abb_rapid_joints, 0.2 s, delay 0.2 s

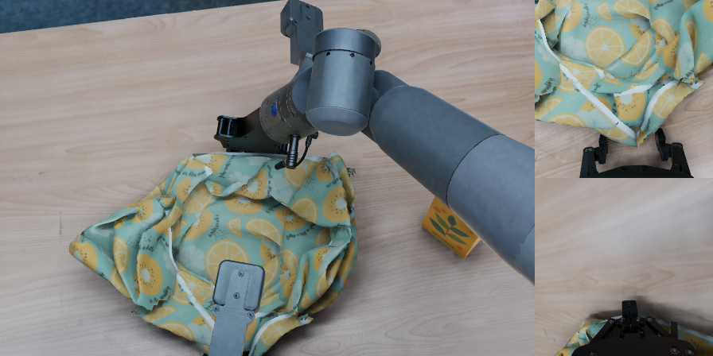R joints 57 -7 -70 -22 120 36 -31, 555 85 24, 22 39 -89, -18 -88 -43, 0. L joints -32 48 91 -116 -85 14 58, 294 114 18, 47 -12 -87, -26 -97 0, 56. Camera 113 99 941, 40 -5 -92, -12 -99 0
T_ROB_R: MoveAbsJ [57.4,-7.4,-70.4,-22.1,119.9,35.5,-30.9], vmax, fine, tool0;
T_ROB_R: g_MoveTo 0.0;
T_ROB_L: MoveAbsJ [-31.6,48.0,90.6,-115.9,-84.5,14.1,58.3], vmax, fine, tool0;
T_ROB_L: g_MoveTo 56.0;

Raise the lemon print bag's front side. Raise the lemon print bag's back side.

T_ROB_R: MoveAbsJ [55.2,-4.4,-69.9,-29.0,120.6,33.4,-34.1], vmax, fine, tool0;
T_ROB_L: MoveAbsJ [-32.1,47.3,90.3,-115.0,-84.7,14.5,57.8], vmax, fine, tool0;
T_ROB_L: g_MoveTo 56.2;
